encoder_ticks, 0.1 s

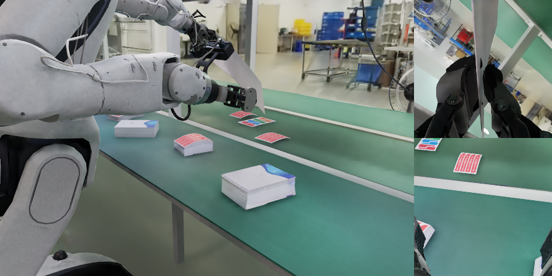R joints -129 -67 93 -137 -73 5 14, 351 -233 196, 95 17 -27, 17 -99 -1, 120. L joints 0 -47 1 -93 118 -41 -16, 627 159 289, 79 -19 -59, -27 75 -61, 2. Camera -267 -864 370, 60 73 -31, 77 -64 0
584,1282,3102,494,1220,2105,2211,120,2048,1516,2061,991,3392,1587,1871,2

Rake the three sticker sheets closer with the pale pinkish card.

584,1282,3102,494,1220,2105,2211,120,2050,1457,2079,1076,3424,1626,1892,0
